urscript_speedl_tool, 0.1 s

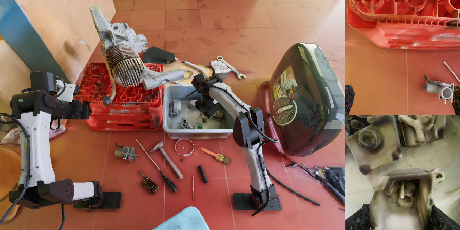R 167 846 557, 10 99 7, 67 -2 -74, 53. L -379 621 421, 3 88 48, 100 -3 -2, 94. Camera 937, -1 84 54, 100 1 0

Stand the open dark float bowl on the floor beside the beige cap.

speedl(in_tool([0.103, 0.191, -0.223, 0.25, 0.12, -0.20]), a=5) # right
rq_move(223) # right
speedl(in_tool([0.000, 0.000, 0.000, 0.00, 0.00, 0.00]), a=5) # left
rq_move(0) # left
